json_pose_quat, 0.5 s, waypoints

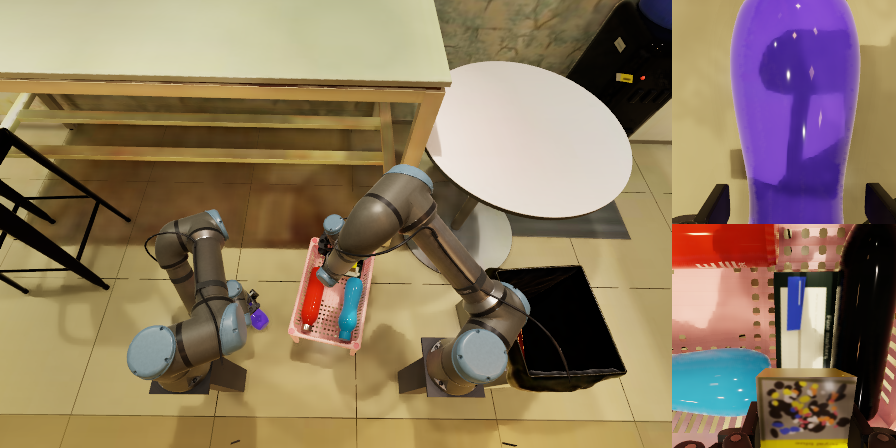R 443 -105 330, -4 -21 -98, 98 -19 0, 54. L 315 361 55, 1 0 -100, -73 68 -1, 87. Camera -124 -24 1691, 48 -2 -88, 1 -100 2
{"right": {"position": [0.443, -0.105, 0.330], "rotation": [0.069, 0.768, 0.631, -0.083], "gripper": 0.054}, "left": {"position": [0.315, 0.361, 0.055], "rotation": [0.002, -0.401, 0.916, -0.003], "gripper": 0.087}}

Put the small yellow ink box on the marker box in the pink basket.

{"right": {"position": [0.444, -0.105, 0.260], "rotation": [0.069, 0.769, 0.630, -0.082], "gripper": 0.015}, "left": {"position": [0.316, 0.361, 0.036], "rotation": [0.002, -0.400, 0.916, -0.001], "gripper": 0.084}}
